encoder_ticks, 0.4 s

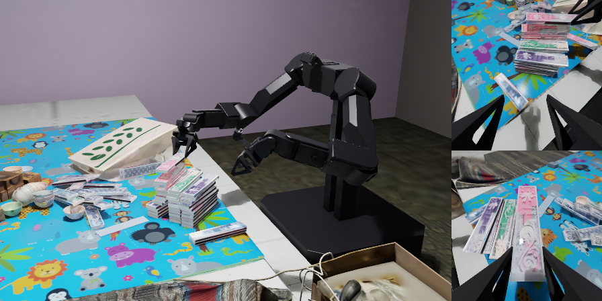R joints -53 10 33 -54 -38 32 48, 646 -32 194, 48 62 -62, 78 -62 -2, 48. L joints 34 -45 -23 92 59 -18 -63, 520 279 233, 57 -42 -71, -60 -80 -1, 72. Camera 1076 1686 853, -32 -88 -34, -94 34 0
1444,2166,2423,1437,1612,2409,2600,48,2436,1530,1789,3089,2716,1845,1326,72

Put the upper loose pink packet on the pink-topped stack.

1422,2153,2432,1470,1626,2424,2573,35,2436,1530,1789,3089,2716,1845,1326,72
